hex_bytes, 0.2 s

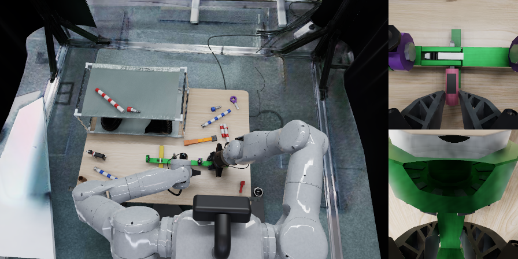R 60 1279 361, -48 88 3, -7 0 -100, 22. L -46 1274 321, 2 96 27, 100 -1 -5, 15. Camera 1304, 0 92 38, 100 0 0

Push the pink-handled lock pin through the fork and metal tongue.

800800800800800800E27818800806800800800FFF
